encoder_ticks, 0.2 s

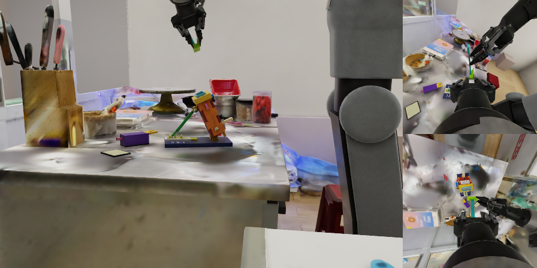R joints -104 -69 79 103 7 28 -40, 492 -13 361, 33 25 -91, -17 96 20, 57. L joints 122 48 -67 -95 -103 19 46, 461 18 299, -5 -78 -63, -90 -24 36, 19. Camera 256 1110 236, 17 -97 -18, -99 -17 0
864,1267,2950,3225,2127,2362,1596,57,3438,2598,1285,972,873,2265,2574,19

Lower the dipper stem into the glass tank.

865,1257,2954,3156,2160,2440,1575,58,3438,2598,1285,972,874,2265,2574,0
